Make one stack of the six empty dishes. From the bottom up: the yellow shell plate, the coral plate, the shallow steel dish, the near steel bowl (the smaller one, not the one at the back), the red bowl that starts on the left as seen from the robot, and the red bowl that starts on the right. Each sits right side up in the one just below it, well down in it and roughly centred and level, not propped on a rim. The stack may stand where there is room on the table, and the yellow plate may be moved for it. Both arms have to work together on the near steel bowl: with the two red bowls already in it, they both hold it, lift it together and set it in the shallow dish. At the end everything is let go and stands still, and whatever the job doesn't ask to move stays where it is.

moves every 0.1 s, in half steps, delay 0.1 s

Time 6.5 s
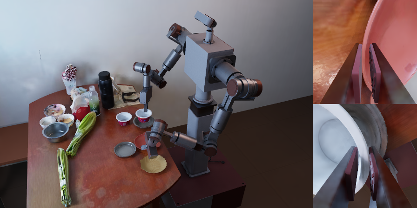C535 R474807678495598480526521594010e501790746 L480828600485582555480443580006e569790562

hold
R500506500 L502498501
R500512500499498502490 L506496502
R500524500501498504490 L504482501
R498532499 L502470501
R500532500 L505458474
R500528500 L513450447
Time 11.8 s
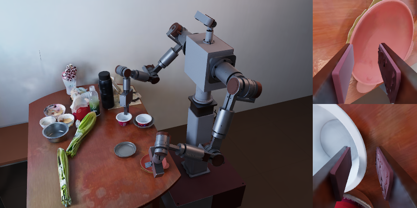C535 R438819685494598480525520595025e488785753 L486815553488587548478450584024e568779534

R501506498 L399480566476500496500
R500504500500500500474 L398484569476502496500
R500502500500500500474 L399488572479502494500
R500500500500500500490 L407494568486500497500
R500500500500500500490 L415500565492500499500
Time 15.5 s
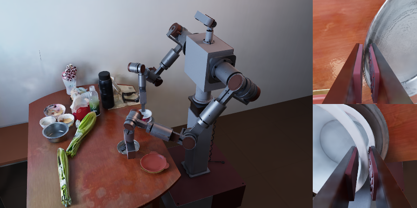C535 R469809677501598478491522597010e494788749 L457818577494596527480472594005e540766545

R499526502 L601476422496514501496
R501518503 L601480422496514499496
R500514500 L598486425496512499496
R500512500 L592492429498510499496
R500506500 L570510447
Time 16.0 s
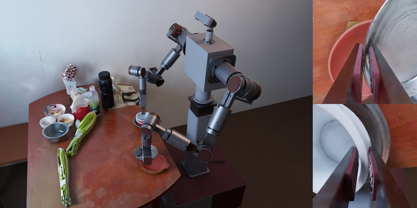C535 R469814677500597478491522597010e497789752 L481812559497597525491475596005e556771531

L550526463
L526530482
L508530496
L499516502
hold
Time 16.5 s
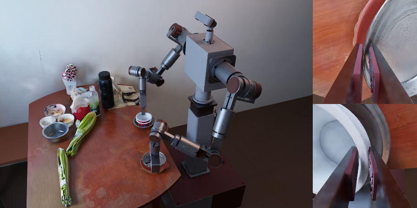C535 R469814677500597478491522597010e497789752 L490818552499597525492475596005e566774526

hold
hold
R500500500500498500514 L499504502
R499500502500498500508 L499510502496500499496
R501486504 L499514502
R500472506 L499514504
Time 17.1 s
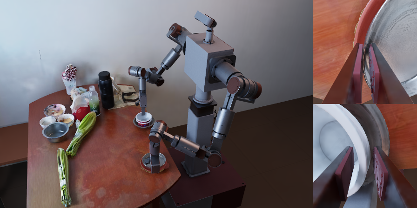C535 R469814678500598478490521597018e497789753 L490820552499597523492477597005e566774526

R498470510494500498500 L499512502
R498472512488498498500 L500510500
R495482526466494494500 L500506500
R492492540448492492500
R489504547448494490500
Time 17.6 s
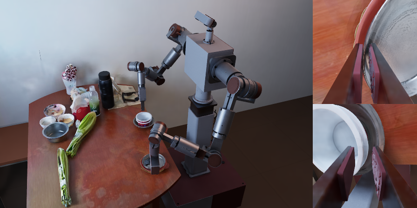C535 R468807683505589455487545588018e502791763 L489822552499597523492477597005e567775527

R490510545448492490500
R493512538462496493500
R495512530477500494500
R498522512488498498500
R499532497
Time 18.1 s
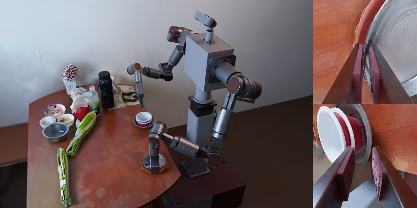C535 R466811691513571431487571570018e516795781 L489822552499597523492477597005e567775527

R503526486
R504522482
R502512490
hold
hold
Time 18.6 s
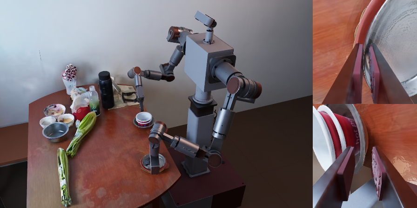C535 R466816688513571430487571569018e519795780 L489822552499597523492477597005e567775527

hold
L500498500497500501514
L500498500497500501507
L501486496
L501472492
L497464503500498500506
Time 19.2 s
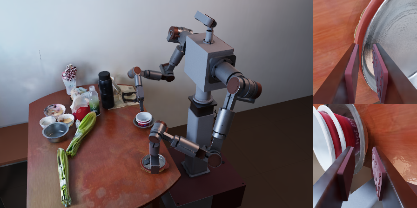C535 R466816688513571430487571569018e519795780 L489820552498597523493477597012e566775527

L496462518502498501506
L490468558510498502500
L484474596518498502500
L481480617524498504500
L479486627528496504500
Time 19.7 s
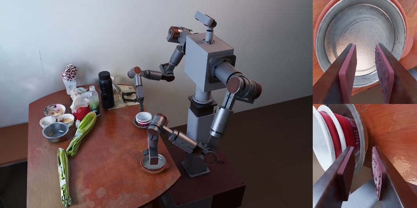C535 R466816688513571430487571569018e519795780 L486812570497594534490465593018e561777535

L481490629530494505500
L481490629532494505500e499536585
L481494629530496505500e501534590
L481494629530496505500
L481496627526496503500
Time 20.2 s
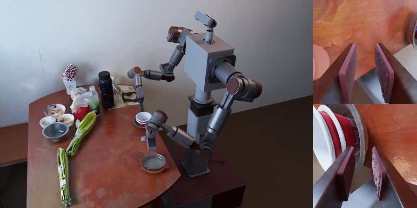C535 R466816688513571430487571569018e519795780 L481809602491581558489441580018e560784553

L481498627525496503500
L480502625514498503500
L482506619
L487516595e488498528
L489526571e492498504
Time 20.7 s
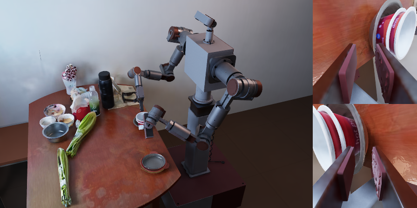C535 R466816688513571430487571569018e519795780 L476810635488572569488430571018e559788571

L493526542
L496520524
L498510510e498498489
Le498498482
hold
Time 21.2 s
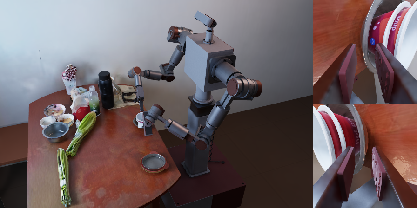C535 R466816688513571430487571569018e519795780 L474816644488572569488430571018e558787572

hold
hold
R502510488 L498510512
R504520476 L497522525501498498500
R505526470 L496526528
R505530470 L496528528e493496485
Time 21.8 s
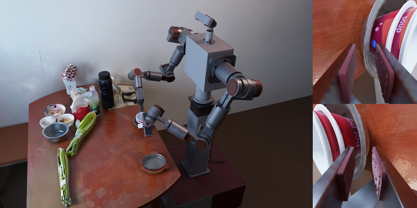C535 R466818685513571430487571569018e520796778 L474819647488572569487430571018e558787572

R505520481 L497518520e491494471
R502510490 L500510506
R499504496500502500482 L499504504500500500482
R501502498500502500482 L499502502500500500482
R500502500500500500491 L500500500500500500492e496494477
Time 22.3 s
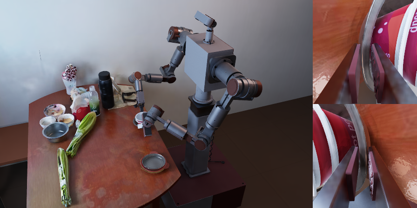C535 R467822681512570430487571569010e521796776 L473822651488572569487430571009e557787570

R501500498500500500491 L501500498500500500492e496494477
R501500498500500500491 L500500500500500500492
hold
hold
hold
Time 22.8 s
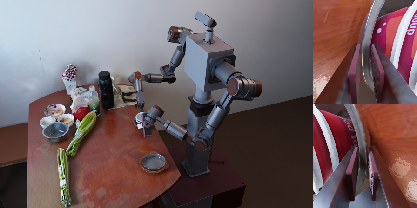C535 R467822681512570430487571569010e521796775 L473822651488572569488430571009e556786567

R500486500 L501486498
R500470500 L501470498
R505464474 L505464474
R510464450 L508464448e499490444
R514468420 L514470420e510490427
R518472398500502500491 L518476398
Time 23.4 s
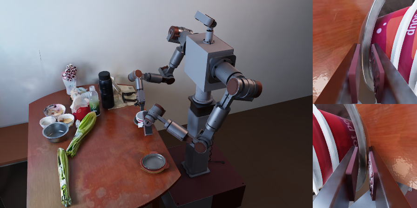C535 R469814671512571430487571570010e518796767 L475814640488572569487430570009e557785560

R520476392 L519480394500502500492
R521480390 L520484392
R521484390 L518486392
R521484390 L518488392
R521484390e506484413 L520488392e529486444
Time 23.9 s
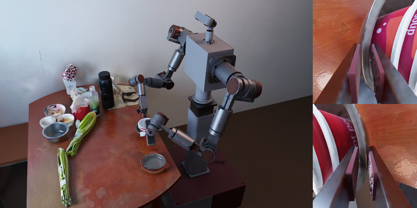C535 R474810645512571430488571570010e516794748 L480810614489572569487430570009e563782543

R521484390500502500491e506480415 L520488392500502500492e527486448
R523486389 L518490392
R521486390 L518490392
R521488390 L520490392
R521490390 L521492390
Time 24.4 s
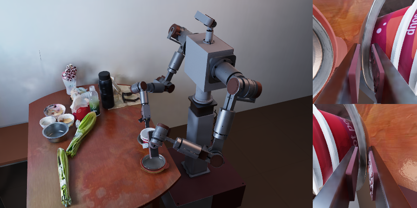C535 R480807612511571431489570570010e515787724 L485807582489571569488430570009e571777527

R521492390498502499491e474466444 L518494392500502500492
R521494390e468462448 L518496392e514474461
R517502406 L515502406e513480471
R517506419 L512508421
R509514452 L506514453
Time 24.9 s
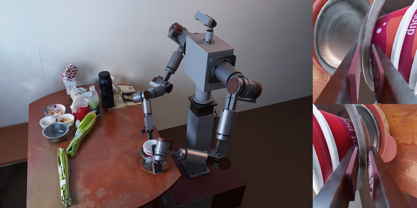C535 R485808588511571430490571570010e511779711 L490807557490571570489430570009e575772518

R502518482e473496505 L502518482
R501514496e472502513 L500510494
hold
hold
hold
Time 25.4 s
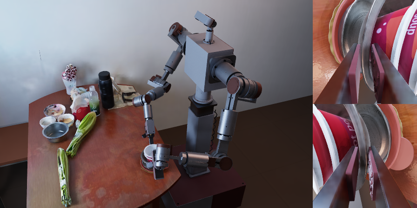C535 R486810583511571430490571570010e508777709 L491810553490571569489430570009e576771516

R498510499 L498510499
R496520499 L496522501
R498524499 L498524499
R499522502e480502514 L500522500
R500518500e473502516 L500518500
R497516501 L498514499
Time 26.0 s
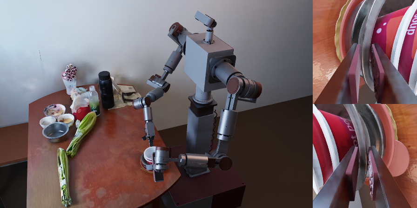C535 R486815583511571430490571570010e507777710 L490815553490571569489430570009e576771517

R498508499 L498508499
hold
hold
hold
R499500502500502500514 L500500500500500500514
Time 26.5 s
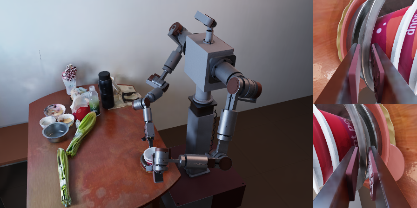C535 R485816583511570430490571570010e505777711 L490816552490571570489430570009e576771517

R499500502500502500509 L500500500500500500510
R498492510 L502490490
R498482518e473504522 L503480480
R495466530e463504531 L505466470
R491452542 L505452462
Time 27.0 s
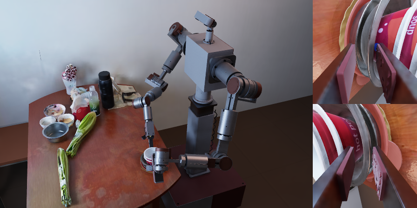C535 R485814586510571430490571570018e503778714 L491814550490571570489430570020e576770516

R491442542 L504438459
R492432540 L505430462
R494450528 L504448472
R496470516e472492511 L500468483
R500486506e478494509 L500484494
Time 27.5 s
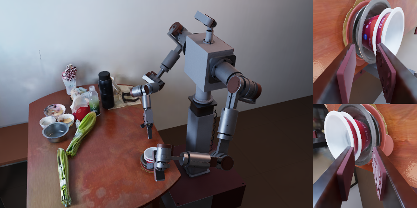C535 R483799595510571430490571570018e497778719 L492799541490571570489430570020e575764510

R497496503 L501496498
hold
hold
hold
hold
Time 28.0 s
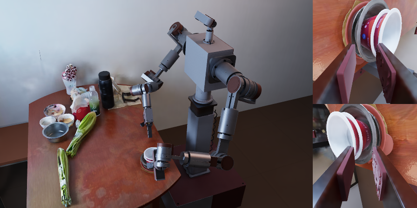C535 R483798596510571430490571570018e494778720 L492798541490571570489430570020e575763509

hold
hold
hold
hold
hold
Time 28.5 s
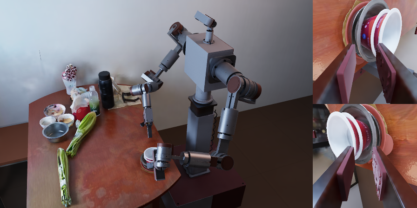C535 R483798596510571430490571570018e494778720 L492798541490571569489430570020e575763509

hold
hold
hold
